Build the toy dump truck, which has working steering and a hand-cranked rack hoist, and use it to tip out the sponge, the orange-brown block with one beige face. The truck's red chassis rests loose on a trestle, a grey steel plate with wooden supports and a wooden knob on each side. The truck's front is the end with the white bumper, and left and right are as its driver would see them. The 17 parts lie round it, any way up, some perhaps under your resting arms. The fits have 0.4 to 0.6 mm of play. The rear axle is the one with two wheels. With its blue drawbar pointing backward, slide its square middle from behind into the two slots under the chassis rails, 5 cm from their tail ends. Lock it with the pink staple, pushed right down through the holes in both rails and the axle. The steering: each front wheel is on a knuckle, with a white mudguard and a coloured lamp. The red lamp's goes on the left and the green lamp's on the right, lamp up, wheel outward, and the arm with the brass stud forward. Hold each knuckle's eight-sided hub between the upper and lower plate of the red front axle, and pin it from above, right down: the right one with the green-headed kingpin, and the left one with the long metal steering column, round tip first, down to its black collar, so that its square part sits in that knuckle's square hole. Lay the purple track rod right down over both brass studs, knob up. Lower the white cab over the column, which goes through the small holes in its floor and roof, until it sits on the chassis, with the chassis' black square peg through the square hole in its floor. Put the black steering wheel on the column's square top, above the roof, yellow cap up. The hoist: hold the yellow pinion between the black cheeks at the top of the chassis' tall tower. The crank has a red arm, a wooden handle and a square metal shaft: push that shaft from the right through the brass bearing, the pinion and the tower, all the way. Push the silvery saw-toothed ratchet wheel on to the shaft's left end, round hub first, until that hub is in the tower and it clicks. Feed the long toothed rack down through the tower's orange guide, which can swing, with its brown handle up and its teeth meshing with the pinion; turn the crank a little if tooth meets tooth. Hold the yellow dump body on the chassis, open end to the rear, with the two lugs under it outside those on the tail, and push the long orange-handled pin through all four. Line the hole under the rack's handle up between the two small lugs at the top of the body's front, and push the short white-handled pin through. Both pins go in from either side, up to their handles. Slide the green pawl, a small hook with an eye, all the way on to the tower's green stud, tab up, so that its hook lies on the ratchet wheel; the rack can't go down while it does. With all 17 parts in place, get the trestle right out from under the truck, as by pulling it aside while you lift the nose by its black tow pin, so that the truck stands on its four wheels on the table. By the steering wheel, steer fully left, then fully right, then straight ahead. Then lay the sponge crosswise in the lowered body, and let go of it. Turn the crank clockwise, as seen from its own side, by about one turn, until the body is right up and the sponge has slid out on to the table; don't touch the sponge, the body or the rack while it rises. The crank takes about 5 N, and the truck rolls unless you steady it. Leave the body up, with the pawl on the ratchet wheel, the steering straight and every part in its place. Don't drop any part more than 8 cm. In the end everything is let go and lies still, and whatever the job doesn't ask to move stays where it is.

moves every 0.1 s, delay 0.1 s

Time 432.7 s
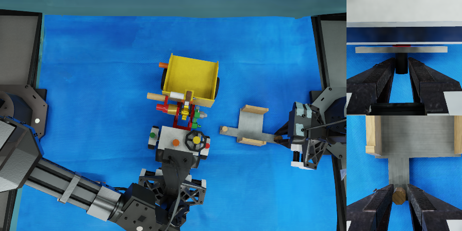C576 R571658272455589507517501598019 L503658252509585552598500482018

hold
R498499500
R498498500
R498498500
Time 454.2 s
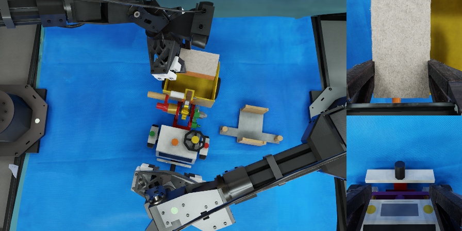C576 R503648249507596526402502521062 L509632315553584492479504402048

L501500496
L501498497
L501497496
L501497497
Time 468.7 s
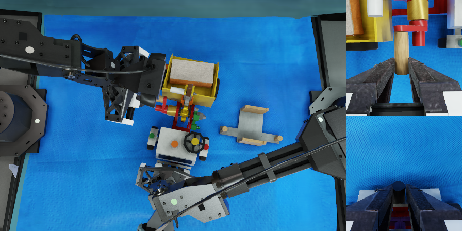C576 R503659250507597525402501522012 L487628292552585499479512403013

R495499528502505500490 L500497471499505499490
R496500525502504500490 L499502473499504499490
R496500522502503500490 L499504477
R497500517 L500503483
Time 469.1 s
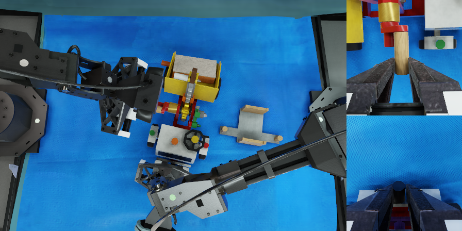C576 R503659252507597525403501524012 L486628286552585498477511403013

R498500515 L500504485499501499490
R499500512502501500490 L500506486
R500500508502500500490 L500507488499501499490
R500500505502499500490 L500509491500500499490
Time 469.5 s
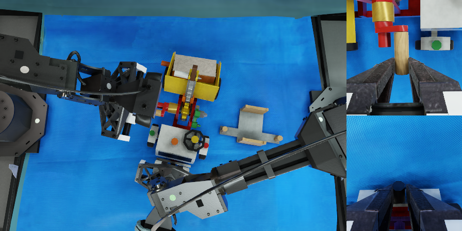C576 R503659252507597525403501524012 L486630284553585498478511403013

R501500502 L501511493
R502500499502498500490 L501513497499499500490
R502499495502497500490 L502513502
R503500493502497500490 L502513506499498500490
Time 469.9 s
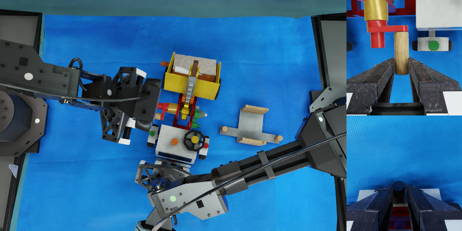C576 R503659251507597525403501523012 L486633283553585498478511403013

R504500491502496500490 L502512510500497500490
R504501488501496500490 L502512514500496500490
R505500485501495500490 L502511517500496500490
R506500484501495499490 L503510521500496500490
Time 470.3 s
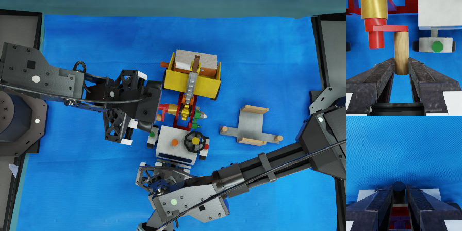C576 R503659251507596526402501522012 L486637283553585498479511403013

R506500483500495499490 L503508524500495500490
R507501482500495499490 L503505525500495499490
R507501480500495500490 L503504526500495499490
R507500481500495500490 L503502526500495499490
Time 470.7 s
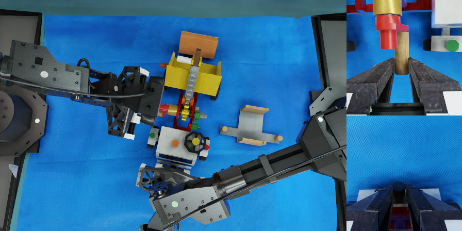C576 R503659250506596527402501521012 L487640287552585499479511403013

R506500482500495499490 L503500524500496499490
R505500486500496499490 L502499521500497500490
R505500486500497500490 L503498523500496500490
R504500489 L502498522500496501490
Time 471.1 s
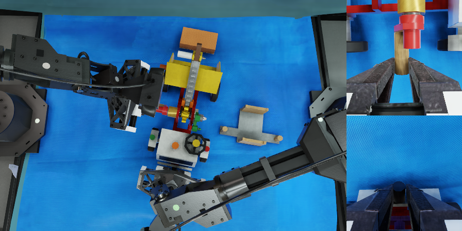C576 R504659249506596527402501520012 L487639291554584498480511403013

R503500490 L502496522500497501490
R503500494499499500490 L502494521
R502500496 L503492520
R501499499499500500490 L503491518501498500490
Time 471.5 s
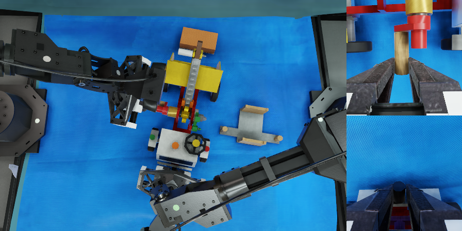C576 R504659249506596528402501520012 L488638292553585497479510403013

R501499501 L504490516
R500499502499501500490 L504490515
R501500502 L503491514
R501500502 L503493513
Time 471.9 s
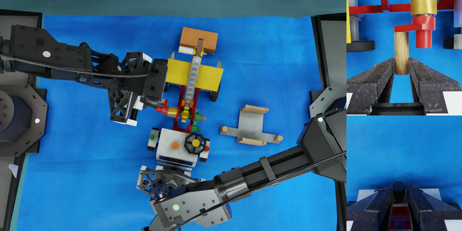C576 R504659249506596528402500520012 L488637293551586497479509403013

R500499504 L503494512501499498490
R500499506 L503495510
R499499507500502499490 L502496508
R499499509 L503496507
